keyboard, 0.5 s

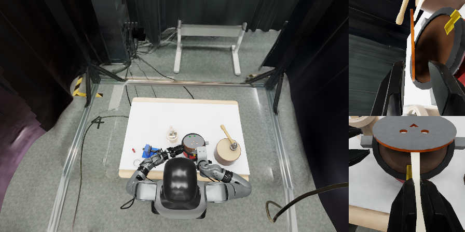R 129 1054 354, -13 70 70, 99 4 15, 7. L 46 1066 400, 89 15 44, 3 92 -38, 26. Camera 1224, 0 87 50, 100 0 0

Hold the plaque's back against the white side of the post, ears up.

R> x7 L> d18 w9 k3 e1
